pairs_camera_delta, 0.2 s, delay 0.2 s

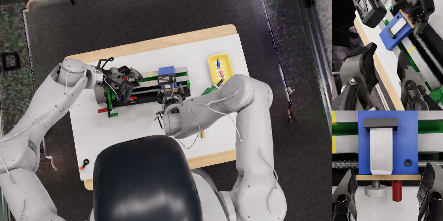R 14 -85 1320, -11 -54 83, 99 -14 4, 83. L -104 -112 1177, 84 0 54, -32 80 51, 25. Camera 1361, 0 -15 -99

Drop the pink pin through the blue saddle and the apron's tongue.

R: position x=+6 y=+15 z=-33 rotation rx=-1.3 ry=+0.3 rz=-0.6 grip=-1 | L: position x=+0 y=+0 z=+0
